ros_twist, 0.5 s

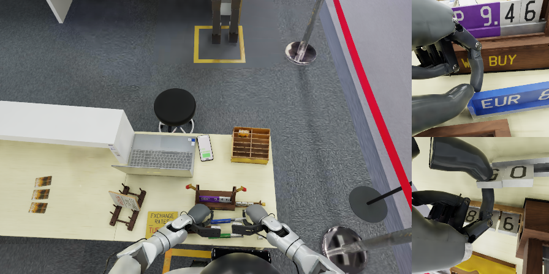R 351 -129 35, -1 35 -94, 100 9 2, 6, tips 64 101 103, 63 113 139, 46 91 76, 21 106 83, 1 113 79. L 332 31 45, -9 -43 -90, -94 33 -7, 0, tips 58 -117 75, 55 -127 120, 32 -104 59, 13 -114 66, -8 -116 61. Camera 71 36 1385, 47 3 -88, 6 -100 0

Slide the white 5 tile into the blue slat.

right_twist: {linear: {x: -0.003, y: 0.019, z: 0.000}, angular: {x: 0.00, y: 0.00, z: 0.00}}
right_gripper: {position: 0.000}
right_thumb: {thumb_x: 0.000, thumb_y: 0.000, thumb_z: 0.000}
right_index: {index_x: 0.000, index_y: 0.000, index_z: 0.000}
right_middle: {middle_x: 0.000, middle_y: 0.000, middle_z: 0.000}
right_ring: {ring_x: 0.000, ring_y: 0.000, ring_z: 0.000}
right_little: {little_x: 0.000, little_y: 0.000, little_z: 0.000}
left_twist: {linear: {x: 0.000, y: 0.000, z: 0.000}, angular: {x: 0.00, y: 0.00, z: 0.00}}
left_gripper: {position: 0.000}
left_thumb: {thumb_x: 0.000, thumb_y: 0.000, thumb_z: 0.000}
left_index: {index_x: 0.000, index_y: 0.000, index_z: 0.000}
left_middle: {middle_x: 0.000, middle_y: 0.000, middle_z: 0.000}
left_ring: {ring_x: 0.000, ring_y: 0.000, ring_z: 0.000}
left_little: {little_x: 0.000, little_y: 0.000, little_z: 0.000}
